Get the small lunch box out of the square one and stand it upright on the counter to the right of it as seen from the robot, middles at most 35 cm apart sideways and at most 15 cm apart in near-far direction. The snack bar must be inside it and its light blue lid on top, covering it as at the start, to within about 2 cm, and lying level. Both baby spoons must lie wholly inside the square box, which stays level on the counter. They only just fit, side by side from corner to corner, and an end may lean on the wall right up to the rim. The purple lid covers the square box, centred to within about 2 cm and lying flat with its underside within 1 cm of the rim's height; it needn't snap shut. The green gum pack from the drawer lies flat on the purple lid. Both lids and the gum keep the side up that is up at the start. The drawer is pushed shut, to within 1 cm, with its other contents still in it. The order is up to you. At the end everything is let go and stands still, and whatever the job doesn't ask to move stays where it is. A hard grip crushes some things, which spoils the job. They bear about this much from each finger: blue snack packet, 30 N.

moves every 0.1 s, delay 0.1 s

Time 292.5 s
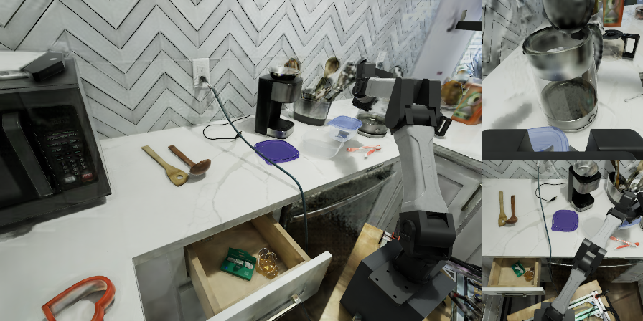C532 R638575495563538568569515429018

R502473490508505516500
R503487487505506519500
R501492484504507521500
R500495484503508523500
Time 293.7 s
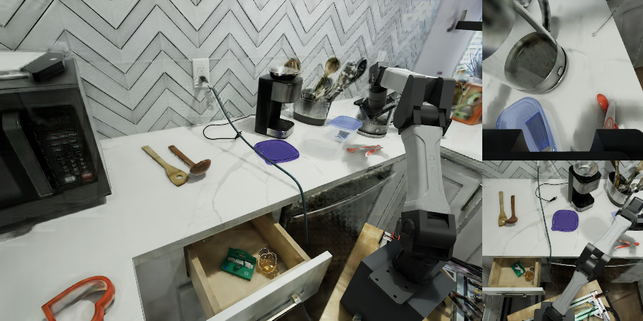C532 R637586480548573549533537413023

R498509485498513516500
R499517486497513515500
R500515491498510512500
R501519495497508508500
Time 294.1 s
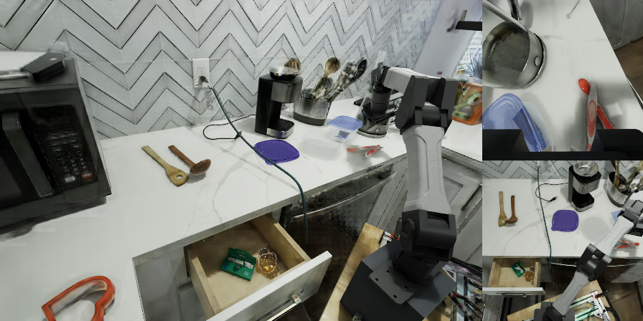C532 R636590475542581541518536409023

R501520498497505505500
R501519501498504503500
R502514502499503502500
R503507503
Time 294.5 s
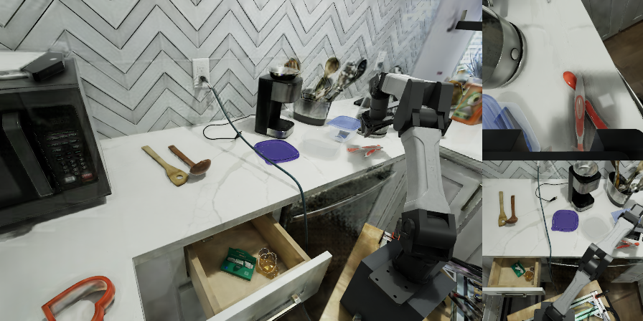C532 R635598473539586533513531406023

R503506503501502501500
R503506503501502501500
R503509503500502501500
R503511503
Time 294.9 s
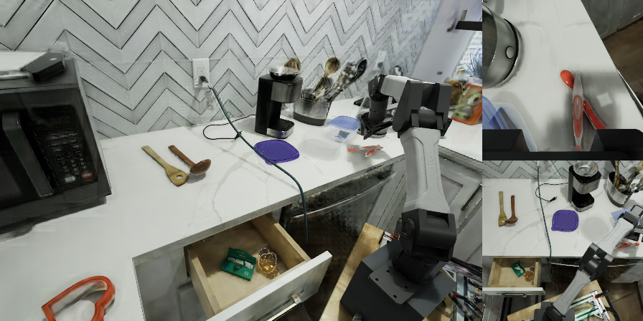C532 R635599472539586533513530405023

R503511503500502501500
R503507503
R503504503
R503502503
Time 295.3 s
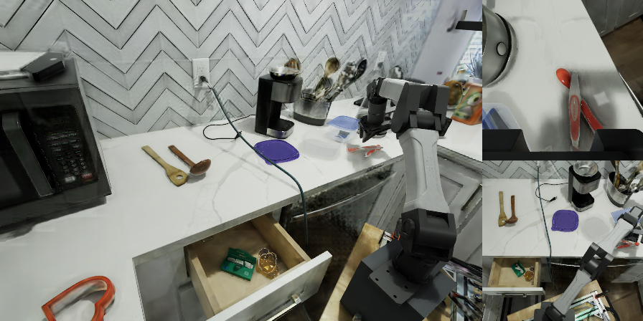C532 R635602472539587531512528405023

R503502503
R503502504
R503502504
R503502504
R503501504
R503500504
R503499504
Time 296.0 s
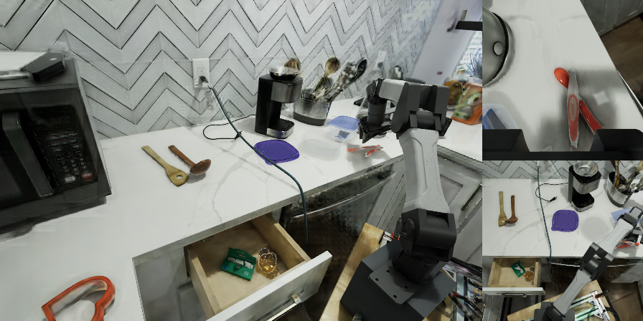C532 R635603472539587531511529405023

R502499503
hold
hold
hold
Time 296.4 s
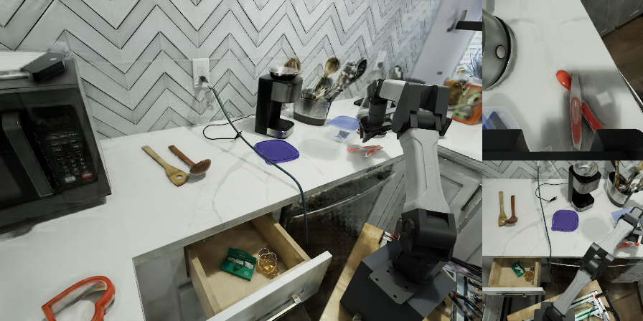C532 R636603473539586532510530405023

hold
R500503498498500501500
R500505497
R500506497
R500506496
R500508496497500500500
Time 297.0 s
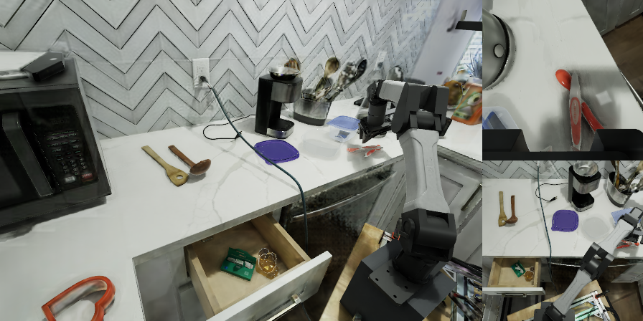C532 R636604473538587531510529405023

R500507496
R500505498
R500506498498500500500
R500507498
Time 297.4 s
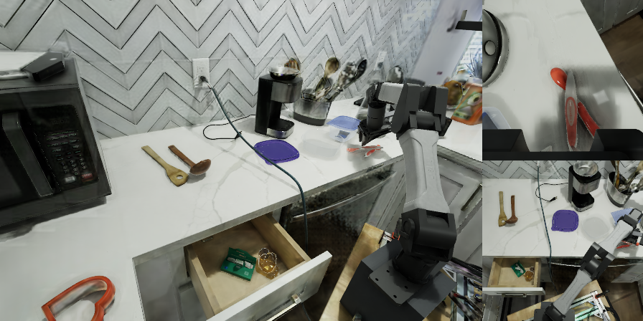C532 R636607472538588529510528404023

R500507498498500500500
R500508498497500500500
R500509498
R500510498
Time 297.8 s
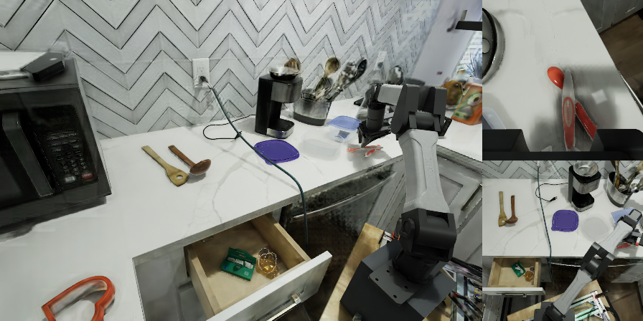C532 R636609472538588528510526404023

R500509498497500500500
R500506498
R500507498
R500507498498500500500
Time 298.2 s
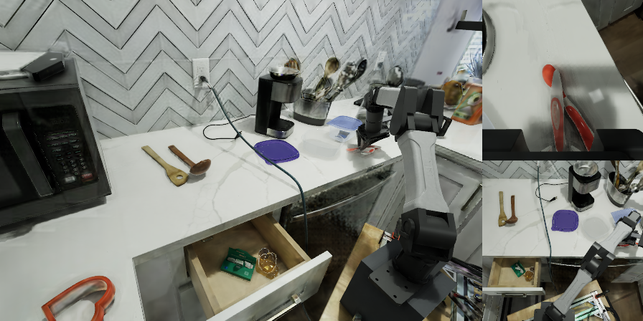C532 R636612471537589526510524404023

R500507498
R500509498497500500500
R500512497497500500500
R500511497497500500500
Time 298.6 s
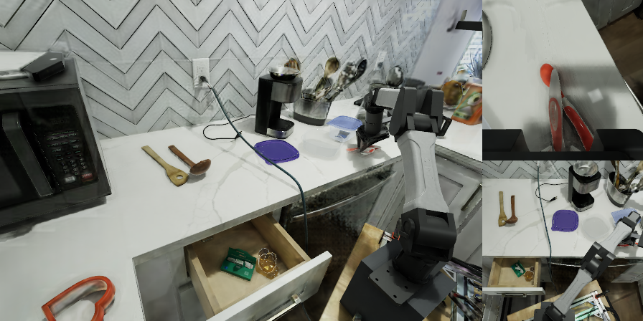C532 R636613471537589526510524403023

R500500500500500500500
hold
R500500499
hold
R500500500500500500478
R500500500500500500478
R500499500500500500490
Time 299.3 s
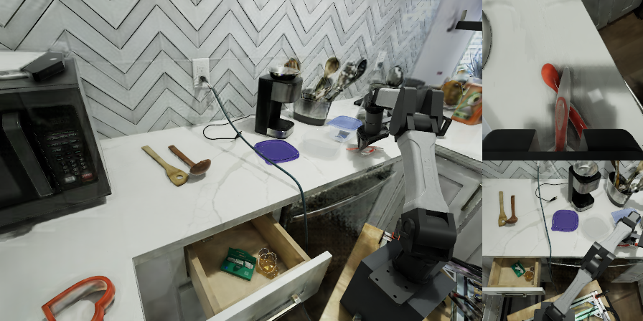C532 R636613471537589526510524403009

R500500499500500500492
R500500499500500500492
R500499499500500500492
hold
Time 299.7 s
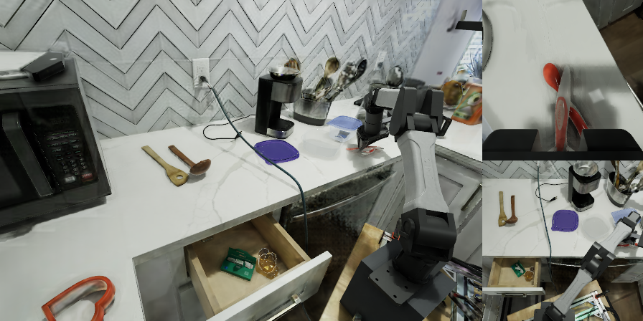C532 R636613471537589526510524404009

R499499498
R500499498
R500499498
R500499498
R500499498
R500499498
R500499498
R500499498
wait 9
R500487500502500500492
R500474502504500499492
R500462504507500498492
R501450509510500498492
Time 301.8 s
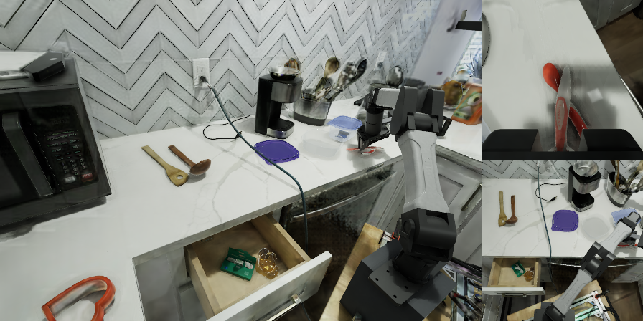C532 R636613470537589525510523403009

R502430513515500497492
R502415515519500496492
R502425516518500496492
R502420516520499495492
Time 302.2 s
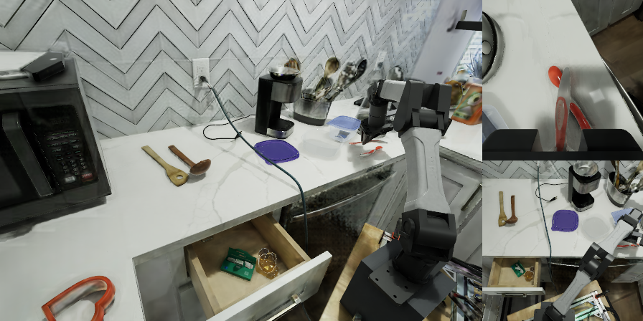C532 R636599469538587531510529405009

R500419514520498495492
R494430512516492496492
R487440511513485495492
R482460511508481495492
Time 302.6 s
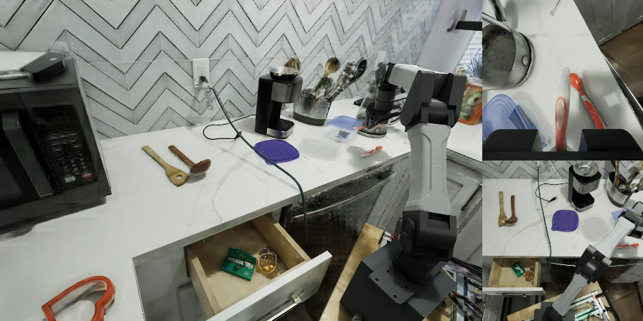C532 R635584470539583540514538409009

R480476511504478495492
R478487512502476495492
R475493512501473495492
R471494512501471495492
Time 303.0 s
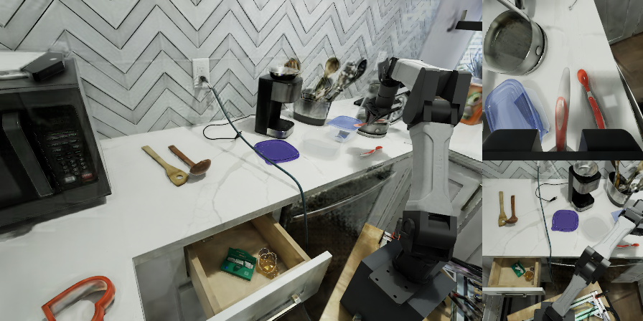C532 R632583469532584544531535411009

R469495512501469495492
R469494512502468495492
R470493512503468494492
R472493512504468494492
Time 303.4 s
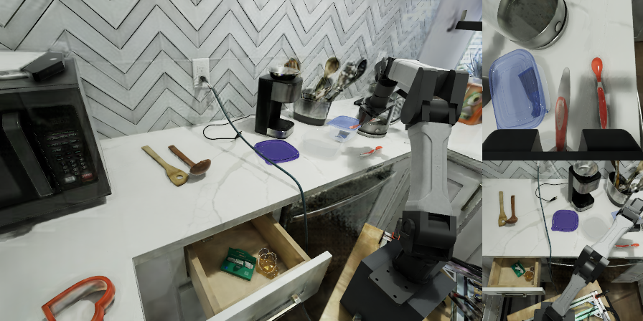C532 R625584468522585547551531420009

R472492512505468493492
R473490513506468493492
R473487514508468493492
R474485514509468493492
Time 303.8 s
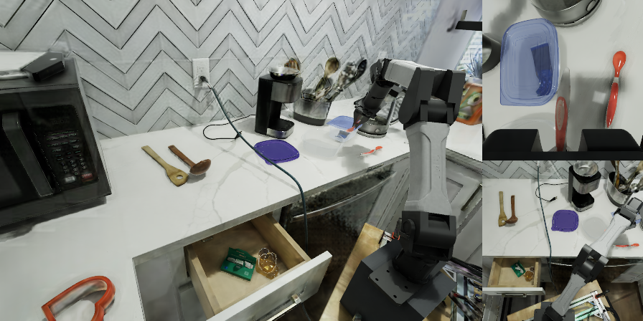C532 R618586467511587548572527436009

R474485514510468493492
R475484514511468493492
R475482515512467493492
R475479516513467493492
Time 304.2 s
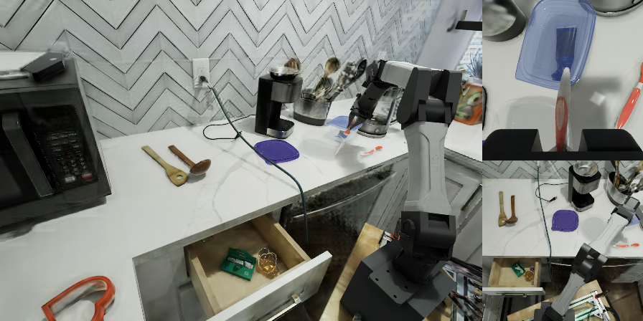C532 R612588465498587550589524461009

R475478516514468493492
R475479517515468493492
R475480517515469493492
R476482517515470494492
